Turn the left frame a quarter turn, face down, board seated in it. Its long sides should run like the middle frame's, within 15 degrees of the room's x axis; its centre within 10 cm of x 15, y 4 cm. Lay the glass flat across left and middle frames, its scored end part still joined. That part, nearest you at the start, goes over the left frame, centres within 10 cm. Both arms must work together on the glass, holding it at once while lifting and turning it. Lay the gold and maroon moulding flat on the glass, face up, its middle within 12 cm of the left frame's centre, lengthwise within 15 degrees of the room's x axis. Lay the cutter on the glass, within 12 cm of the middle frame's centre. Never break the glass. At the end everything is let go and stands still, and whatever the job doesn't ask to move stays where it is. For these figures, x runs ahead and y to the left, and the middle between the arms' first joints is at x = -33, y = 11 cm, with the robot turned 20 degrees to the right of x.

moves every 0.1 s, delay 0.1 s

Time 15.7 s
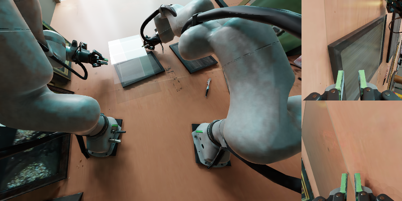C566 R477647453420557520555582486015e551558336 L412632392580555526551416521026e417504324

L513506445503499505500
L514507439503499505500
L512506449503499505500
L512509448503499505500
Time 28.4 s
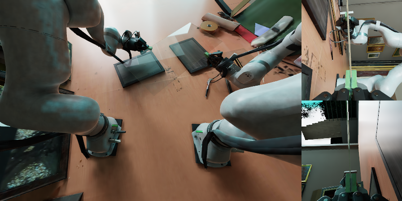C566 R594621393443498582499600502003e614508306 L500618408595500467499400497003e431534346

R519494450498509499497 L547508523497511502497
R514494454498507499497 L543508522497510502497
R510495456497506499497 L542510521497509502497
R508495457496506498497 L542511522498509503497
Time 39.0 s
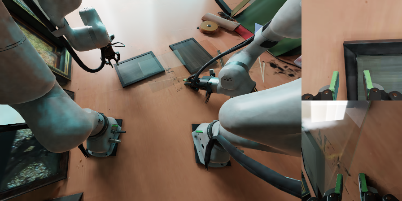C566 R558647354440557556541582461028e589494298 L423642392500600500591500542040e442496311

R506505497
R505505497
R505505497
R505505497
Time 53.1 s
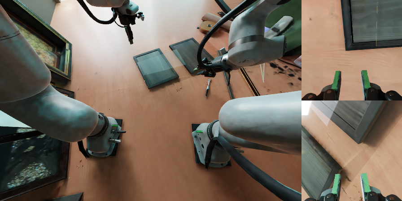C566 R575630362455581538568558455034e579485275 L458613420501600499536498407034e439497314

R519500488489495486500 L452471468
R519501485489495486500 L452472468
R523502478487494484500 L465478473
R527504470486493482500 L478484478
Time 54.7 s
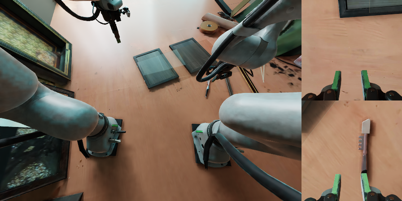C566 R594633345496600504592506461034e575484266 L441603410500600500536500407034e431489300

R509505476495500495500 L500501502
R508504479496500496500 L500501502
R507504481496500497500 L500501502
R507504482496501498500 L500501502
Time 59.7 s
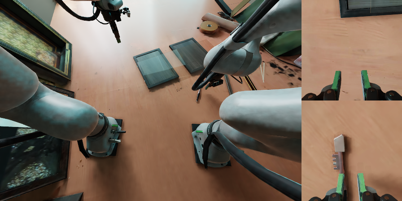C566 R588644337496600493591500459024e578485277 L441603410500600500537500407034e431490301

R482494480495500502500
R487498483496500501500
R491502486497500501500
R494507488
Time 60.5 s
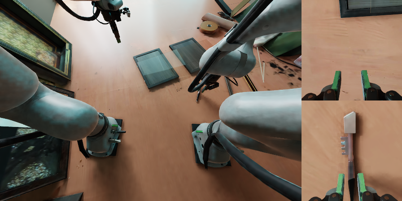C566 R581646332494599488592500460024e577485277 L441603410500600500537500407034e431490301

R500511495
R500511496
R501509496
R502508496
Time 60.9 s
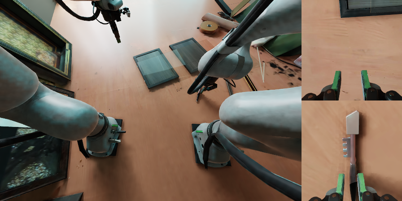C566 R580648332494599488592500460024e579486280 L441603410500600500537500407034e431490301

R504505496
R504503497
R504502497
R504501498
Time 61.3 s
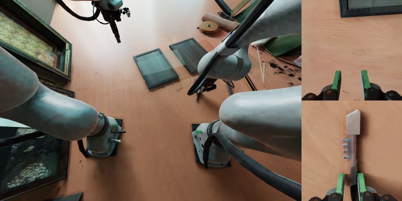C566 R580650332494599487592500460024e580487282 L441603410500600500537500407034e431490301

R504501498
R503501498
R502501498
hold
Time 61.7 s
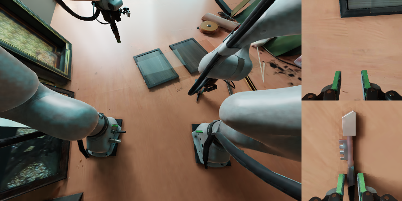C566 R581650332494599487591500459024e580487282 L441603410500600500537500407034e431490301

hold
hold
hold
hold
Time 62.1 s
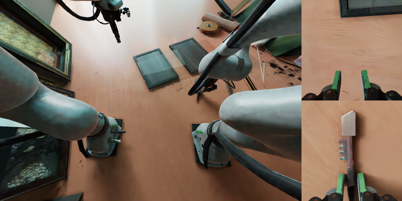C566 R581650331494599487591500460024e581487283 L441603410500600500537500407034e431490301

hold
hold
R500499500500500499476
R500499500500500499476
R500499500500500500479
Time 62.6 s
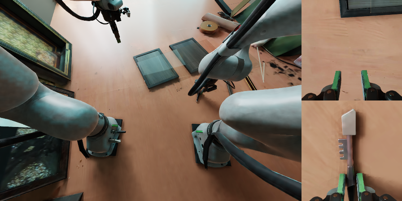C566 R581650331494599487592500460017e581487283 L441603410500600500537500407034e431490301

R500499500500500500488
R500499500500500500488
R500499500500500500488
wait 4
R500484500
R500470501
R501461510
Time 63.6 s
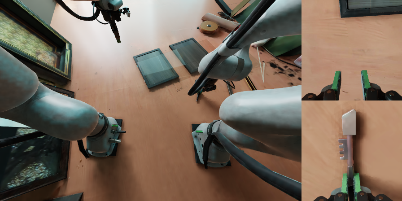C566 R581649331494599487591500459012e580487281 L441603410500600500537500407034e431490301

R502456520500496499490
R501464533500495499490
R499474542500494500490
R498483545499493501490
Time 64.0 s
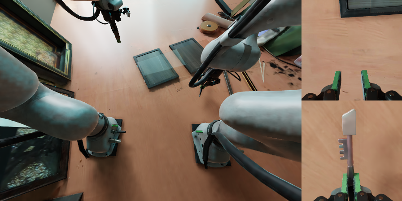C566 R583639337496599488592499460012e574485272 L441603410500600500537500407034e431490301

R499490546498494501490
R500495548497495502490
R501498550496496502490
R502500552496496502490
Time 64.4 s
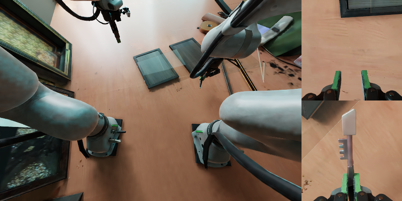C566 R582634351498599490594499467012e576485275 L441603410500600500537500407034e431490301

R503502553496496502490
R504503553496496502490
R504504553496496502490
R504505553496496502490
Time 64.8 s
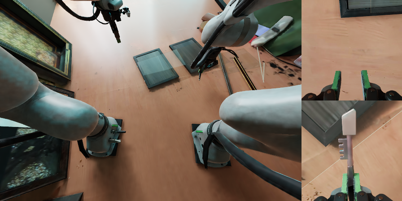C566 R583632365498599490596499472012e582488284 L441603410500600500537500407034e431490301

R504506553496496501490
R504507554496496501490
R503508554496496501490
R503509554496496501490
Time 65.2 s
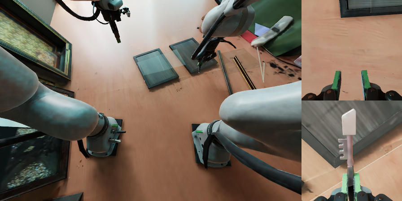C566 R584631380497599490597500477012e587492294 L441603410500600500537500407034e431490301

R503511554496496500490
R504512554496495500490
R505513554496495499490
R505514554496495499490
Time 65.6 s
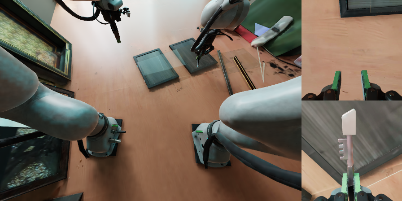C566 R584631395497599489598501481012e591498304 L441603410500600500537500407034e431490301

R506515554496495499490
R507515554496495499490
R507519551497494499490
R507523545497494500490
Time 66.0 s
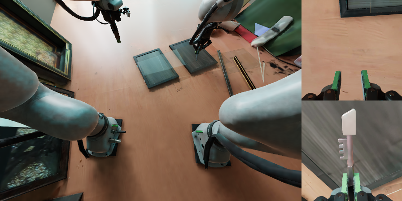C566 R584631409498599489599501485012e593505313 L441603410500600500537500407034e431490301

R507525537497495499490
R507528524496496499490
R507529515496497499490
R506528508496497499490
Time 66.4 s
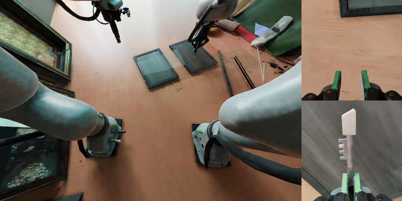C566 R585635419497599489599502487012e594513321 L441603410500600500537500407034e431490301

R506525504497497498490
R506520503497497498490
R506518502498498498490
R506518503498498498490
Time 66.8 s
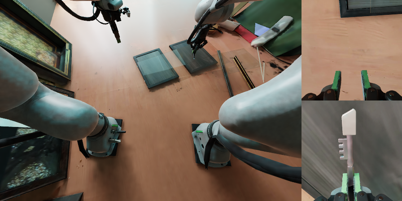C566 R585640420497599488599502488012e595516323 L441603410500600500537500407034e431490301

R507517502498498498490
R506519503498498498490
R506520503499498498490
R506518503499498498490
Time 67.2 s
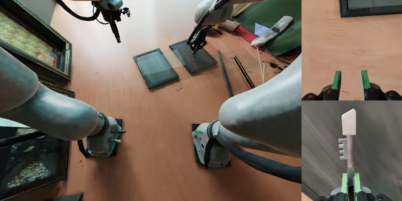C566 R585641420496599487599502488012e595517324 L441603410500600500537500407034e431490301

R506516504499498498490
R506514504499498498490
R506513504499498498490
R506512504499498498490
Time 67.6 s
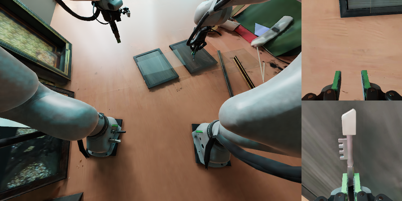C566 R585643419496599487599502488012e595518325 L441603410500600500537500407034e431490301

R506512504499498498490
R504511503
R502508502
R501504501
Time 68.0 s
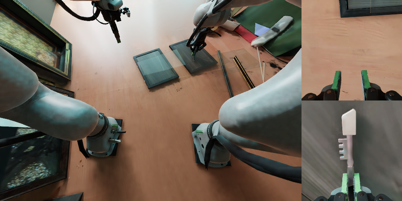C566 R586645420498599486599500489012e594520326 L441603410500600500537500407034e431490301

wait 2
R501501498
R501501498
R501501498
R501501498
R501501498
R501501498
R501501498
R501501498
R500501498
R500501498500500500524
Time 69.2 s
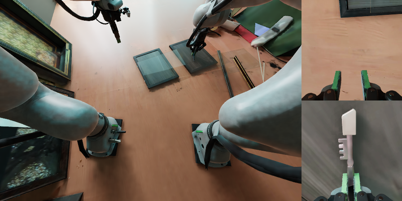C566 R586645421498599486599500490012e594521326 L441603410500600500537500407034e431490301

R500501498500500500524
R500501498500500500524
R500500499500500500515
R500499499500500500505
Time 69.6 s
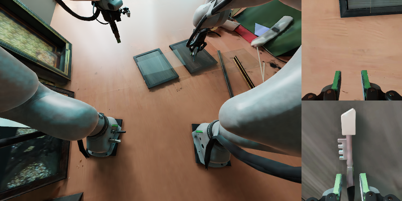C566 R586646421499599486599500490033e594521326 L441603410500600500537500407034e431490301

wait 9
R500483499
R500468499
R502454497
R503445495
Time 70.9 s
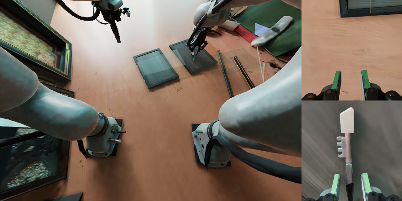C566 R587643421499599485599499490036e594519325 L441603410500600500537500407034e431490301

R510451485501499501528
R518460475501499502528
R516474473501500502526
R520483468501500503516
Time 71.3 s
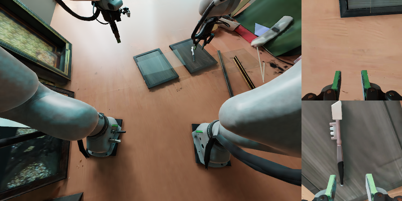C566 R592631418501599486600498491053e594512320 L441603410500600500537500407034e431490301

R521489467502499503506
R524491465503499503500
R516492474504499502500
R517491474504499502500
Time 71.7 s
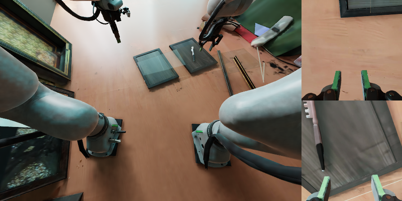C566 R601629409501599485600498492064e596506313 L441603410500600500537500407034e431490301

R519491473505499502500
R524491470505499502500
R519491476505500502500
R520491475505500501500
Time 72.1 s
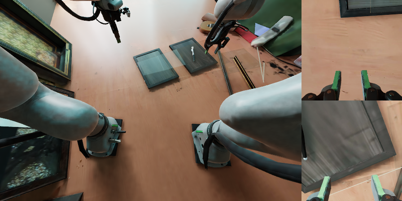C566 R608628400500599486600499494064e597502307 L441603410500600500537500407034e431490301

R521491474505499501500
R525492471505499501500
R519492478505500501500
R521492477505500501500
